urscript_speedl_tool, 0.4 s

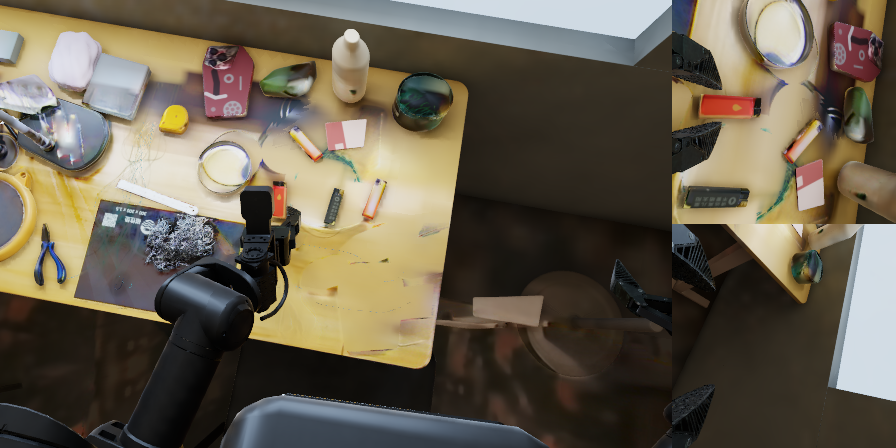R 496 764 111, -18 59 79, 97 -1 23, 95. L -117 908 205, 1 79 62, 100 -1 -1, 37. Camera 928, 0 98 19, 100 0 0

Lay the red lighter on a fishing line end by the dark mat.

speedl(in_tool([0.000, 0.000, 0.000, 0.00, 0.00, 0.00]), a=5) # right
rq_move(0) # right
speedl(in_tool([-0.006, -0.001, 0.007, -0.01, 0.00, 0.01]), a=5) # left
rq_move(255) # left
